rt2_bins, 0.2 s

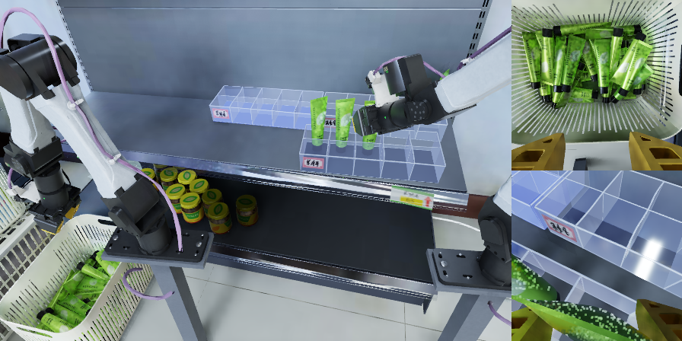R 347 -120 539, 74 31 -60, 40 -92 1, 50. L 103 625 381, 3 27 -96, 99 -12 -1, 38. Camera -416 1 1016, 75 17 -64, 16 -98 -8

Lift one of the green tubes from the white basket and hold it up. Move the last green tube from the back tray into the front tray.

0 122 125 139 131 124 128 117 133 130 117 123 129 121 153
